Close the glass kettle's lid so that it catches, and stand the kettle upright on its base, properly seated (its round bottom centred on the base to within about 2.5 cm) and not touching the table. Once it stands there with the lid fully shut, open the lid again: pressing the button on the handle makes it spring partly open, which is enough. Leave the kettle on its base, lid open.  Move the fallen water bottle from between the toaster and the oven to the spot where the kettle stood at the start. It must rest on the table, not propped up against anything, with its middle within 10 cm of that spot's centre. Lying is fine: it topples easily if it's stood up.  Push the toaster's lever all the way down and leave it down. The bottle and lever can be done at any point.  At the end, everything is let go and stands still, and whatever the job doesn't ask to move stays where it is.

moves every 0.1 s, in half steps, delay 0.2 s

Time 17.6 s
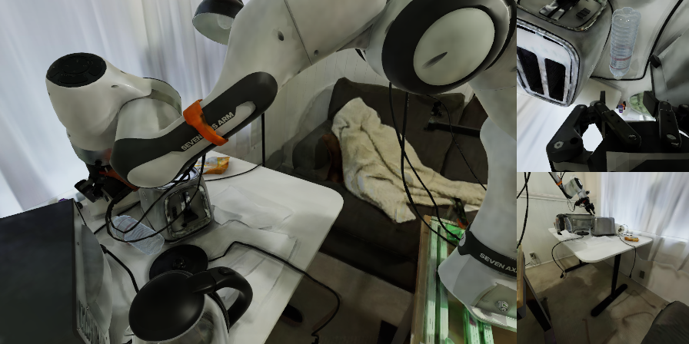C530 R415588379470585542448522418062e549503345

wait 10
R488516519507496498519
R473534538512494495519
R457552555516492495516
R443564568518490495506
R435574565518490495500
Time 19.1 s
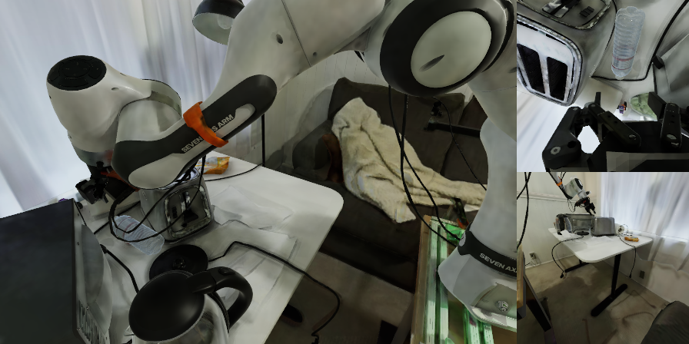C530 R414590382471585545450527418081e548507346

R434578561518490497500
R446584537515492500500
R457588518510494501500
R468586502508496502500
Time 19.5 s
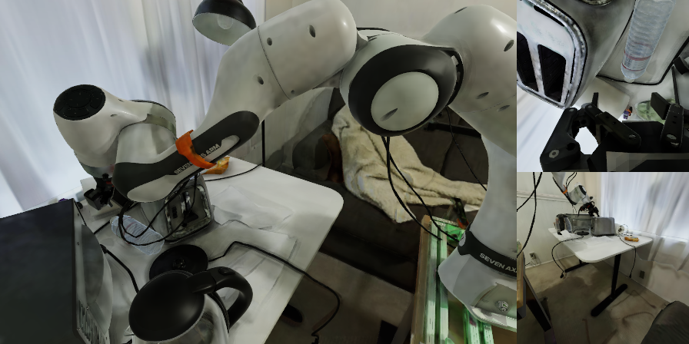C530 R410600390472583549454533418081e544518348

R474580496505498504500
R478572497504498506500
R500500500500500500500
R500500500
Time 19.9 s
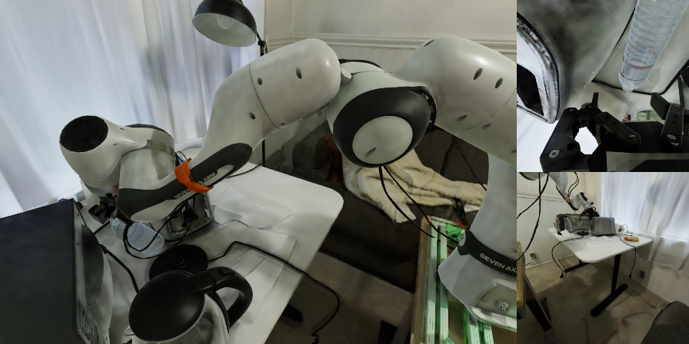C530 R408609391472582551456536418081e541528349

R502492501
R502492501
R502496501
R502498501
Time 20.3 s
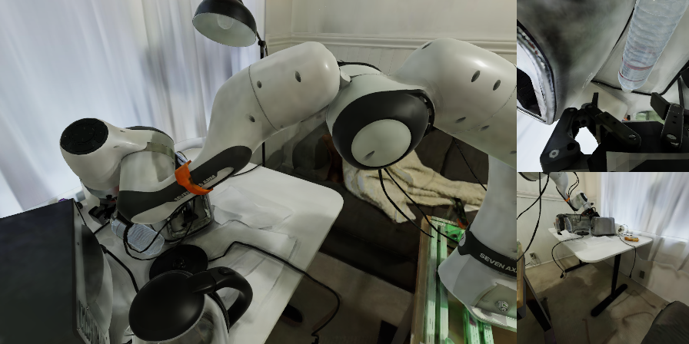C530 R407610391472582551456536418081e541529349

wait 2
R496498499502502501495
R490496497503502503495
R484496497504502506500
R482498496504502506500
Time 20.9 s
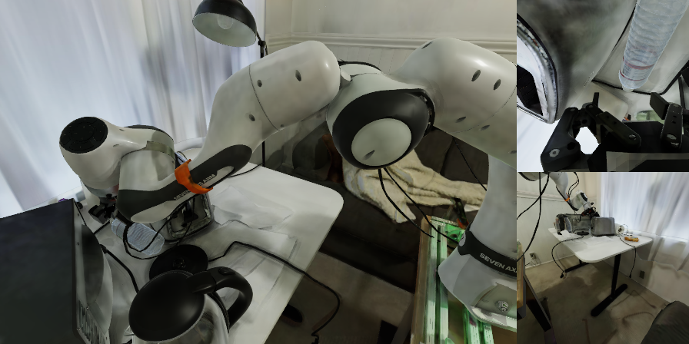C530 R407610392472582551456536418075e541529349

R480504496506502506500
R478512495506502506500
R478520495506502506500
R478526495506502506500
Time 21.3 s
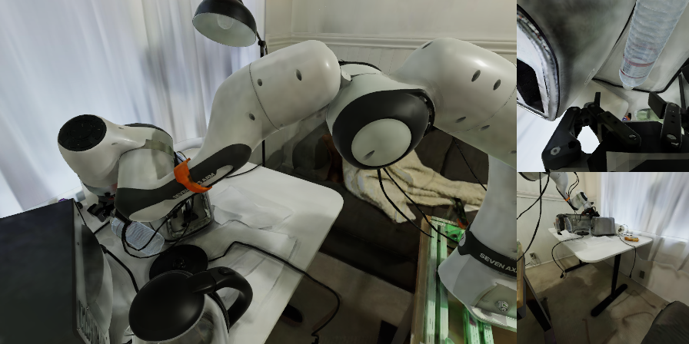C530 R407609391472581551456536418075e541529349

R482528496506504506500
R484526497506504506500
R485522495506504506500
R485520495504502506500
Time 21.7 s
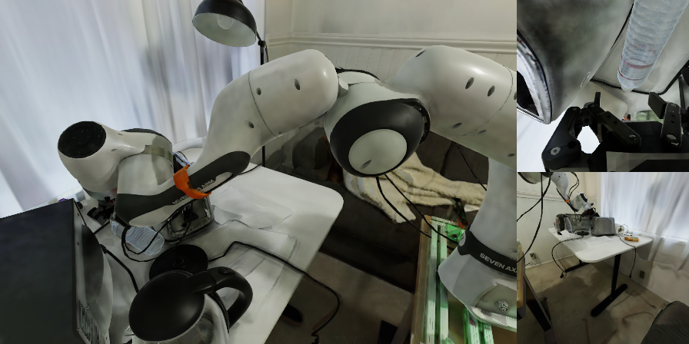C530 R406611391472581552456537418075e540532349

R485520493504502506500
R487522494504502506500
R487520496504502506500
R489522494504502508500
